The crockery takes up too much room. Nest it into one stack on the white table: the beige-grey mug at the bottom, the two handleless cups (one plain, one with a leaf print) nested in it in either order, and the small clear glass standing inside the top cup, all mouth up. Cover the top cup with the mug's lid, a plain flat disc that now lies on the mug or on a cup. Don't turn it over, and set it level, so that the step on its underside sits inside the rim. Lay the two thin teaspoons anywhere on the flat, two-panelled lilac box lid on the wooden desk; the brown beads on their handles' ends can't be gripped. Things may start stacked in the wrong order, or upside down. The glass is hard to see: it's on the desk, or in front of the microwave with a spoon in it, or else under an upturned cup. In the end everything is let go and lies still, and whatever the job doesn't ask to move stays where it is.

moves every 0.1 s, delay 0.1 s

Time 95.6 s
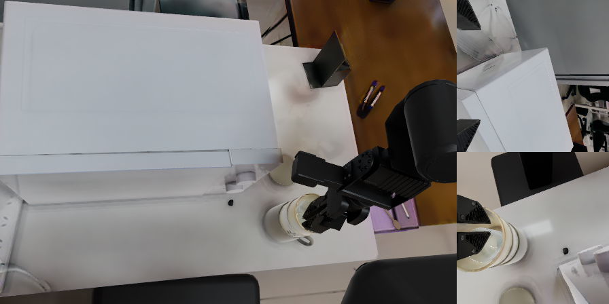C566 R595676276495598483526517595011e656562275 L447629287530557577593499465108e458626174

hold
hold
R500482500
R500464500
R499450503
R499445505
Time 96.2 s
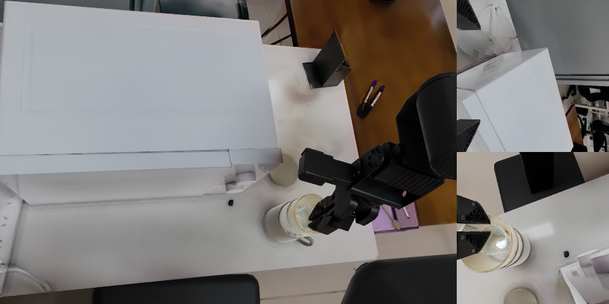C566 R596667275496598482526519595011e657557273 L447629287530557577593499465108e458626174

R499443505502500500540
R498442505502500500540
R498465506502500501540
R498487506503500501540
R501498500501500500540e499494496
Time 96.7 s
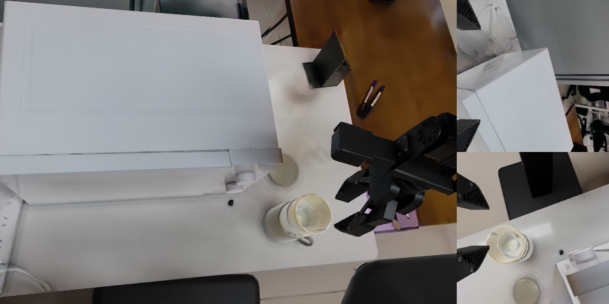C566 R595645276495598483526517595056e658545265 L447629287530557577593499465108e458626174

R500499500500500500540e499495497
R501499500500500500532
R500499500500500500520
R500500500500500500509
hold
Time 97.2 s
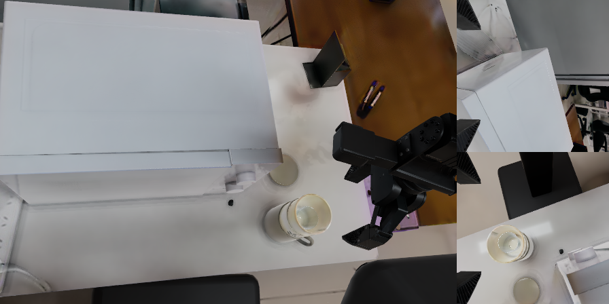C566 R596645276495599483526517595107e658545264 L447629287530557577593499465108e458626174

hold
hold
R495505505500502501500e498503504
R483521518499509504500e493512515
R474544535498519506500e487525528
R478569550499527503500e481539537
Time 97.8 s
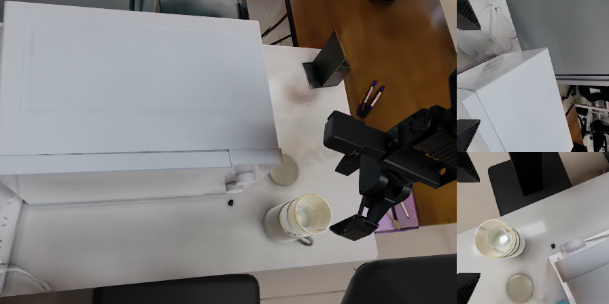C566 R590650282490598485533518593108e656548268 L447629287530557577593499465108e458626174

R494590557501532498500e477550539
R514603554502533492500e477556535
R534603544503530487500e478556527
R540587529504523487500e483549518
R531556512502513490500e490532509
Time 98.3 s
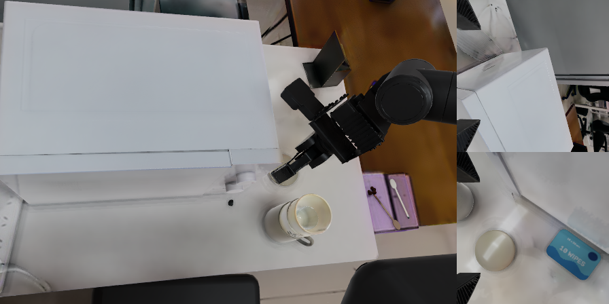C566 R593694311494600499577506564108e646570283 L447629287530557577593499465108e458626174

R514524501500505495500e496514504
R502506500
hold
hold
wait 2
R500506500500500500481
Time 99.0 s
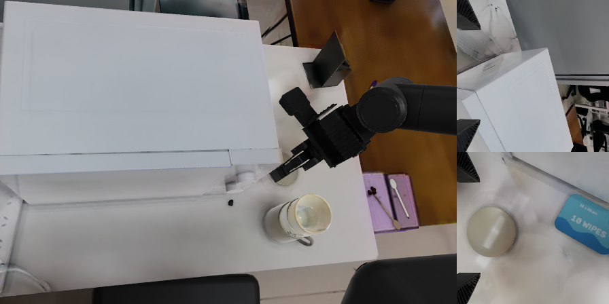C566 R599703313500600500582500558108e644577286 L447629287530557577593499465108e458626174

R500512501500500500481
R501511500500500500484
R501511499500500500494
R500513499
R501516499
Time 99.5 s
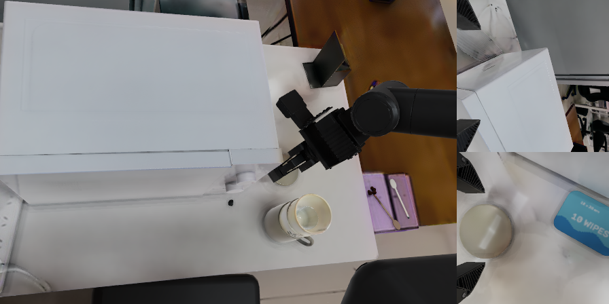C566 R599708313500600501582500557089e643580286 L447629287530557577593499465108e458626174

R501513499
R501510499
R500509499
R501506499500500500495
R501503499500500500495
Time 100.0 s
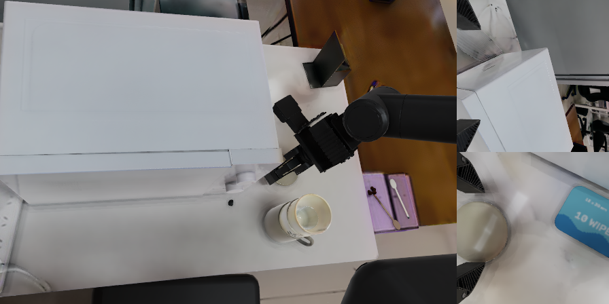C566 R599713313500600500582500557089e641584287 L447629287530557577593499465108e458626174

R500501500500500500492
R500500500500500500495
R500500500500500500491
R500500500500500500493
R501500500500500500493
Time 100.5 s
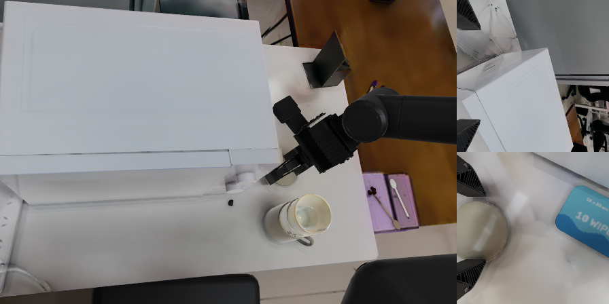C566 R599714313500600501582500557082e641583287 L447629287530557577593499465108e458626174

R500500500500500500494
R500500500500500500504
R500483500
R500466500
R500450504
R499444504
R499441505
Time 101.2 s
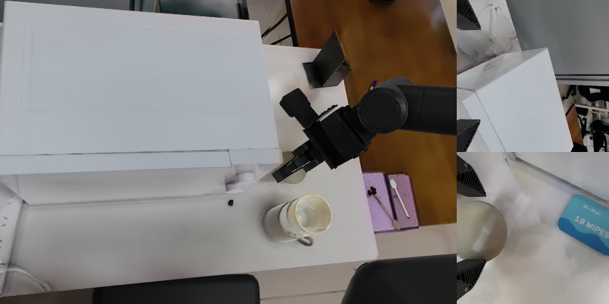C566 R599700311501600499582500557082e645575285 L447629287530557577593499465108e458626174

R499440505
R499440506
R499441506
R499441505
R499441505
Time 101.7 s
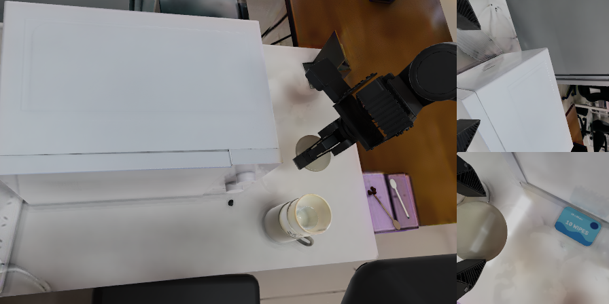C566 R599672311500600499582500557082e649559279 L447629287530557577593499465108e458626174

R499464505
R500486505
R501498501
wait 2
R498502493499497501500e502502500
R492507475496489502500e506509501
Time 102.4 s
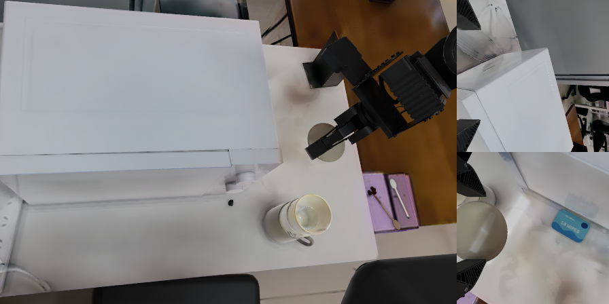C566 R599660312500600500581500558082e650552275 L447629287530557577593499465108e458626174

R485512453492479504500e511518502
R483513439491472506500e515525502
R488511437492469506500e518528500
R494508443495469505500e518528498
R499505455498473504500e516526497
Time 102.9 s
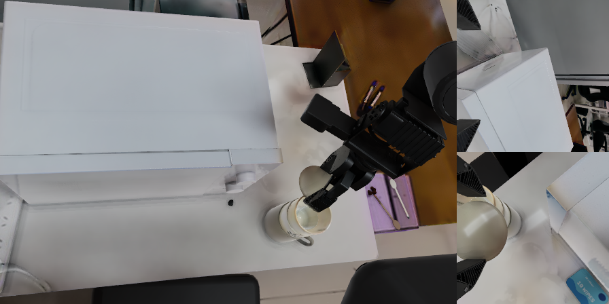C566 R595665289497599488549512586082e656561275 L447629287530557577593499465108e458626174

R501503468499479503500e513521496
R501501482500488502500e508513497
R500500493500495501500e504506498
hold
hold
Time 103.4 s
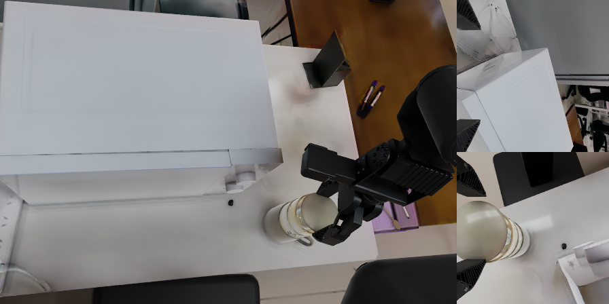C566 R596667278497599487526514596082e661568274 L447629287530557577593499465108e458626174

hold
hold
R499506499
R500512500
R500516499
R500510498
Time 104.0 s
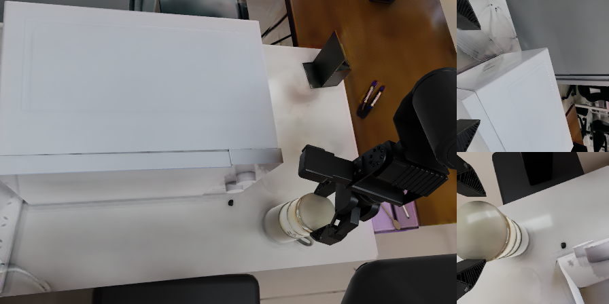C566 R595669278496599487525513596082e660570274 L447629287530557577593499465108e458626174

R501504501e498493500
R502501507e498490499
R503504506508500498500
R502507503516500496500
R501505497510499497500
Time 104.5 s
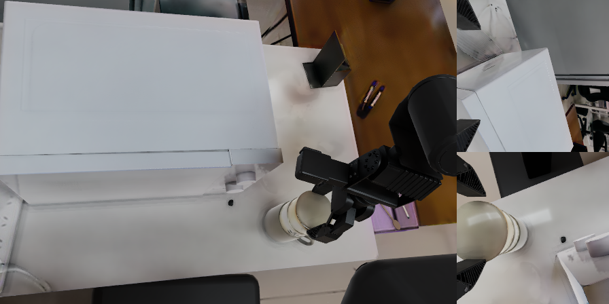C566 R596672280498600495526506596082e660568275 L447629287530557577593499465108e458626174

R500502496
R501501498500500499519
R501501498500500499519
R500501499500500500515
R500500500500500500506
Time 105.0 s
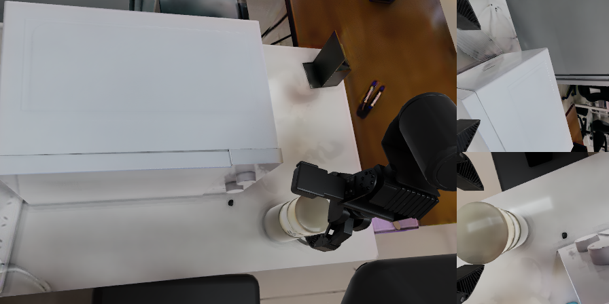C566 R596673279500600500526500597097e659567275 L447629287530557577593499465108e458626174

hold
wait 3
R500485500
R500469500
R498456503
R498452504
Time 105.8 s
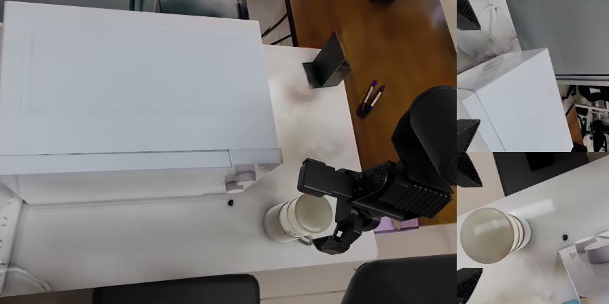C566 R596665278500600498526501597100e659563274 L447629287530557577593499465108e458626174

R499470505
R499490505
hold
hold
hold
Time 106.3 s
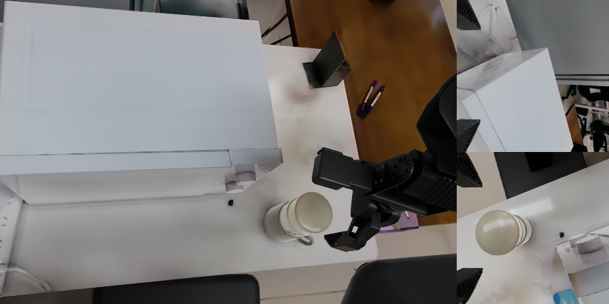C566 R596656278500600500526500597100e659556271 L447629287530557577593499465108e458626174

hold
hold
hold
hold
hold
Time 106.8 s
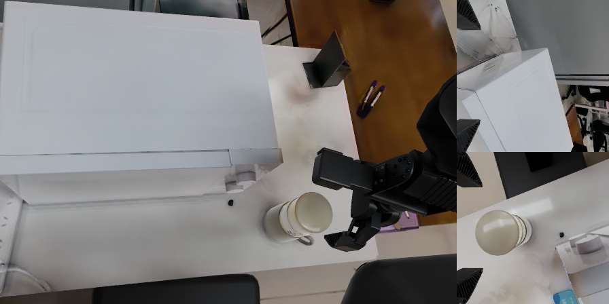C566 R596656278500600500526500597100e659556271 L447629287530557577593499465108e458626174

hold
hold
hold
hold
hold
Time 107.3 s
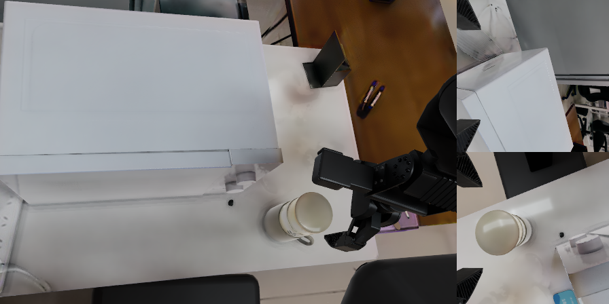C566 R596656278500600500526500597100e659556271 L447629287530557577593499465108e458626174

done
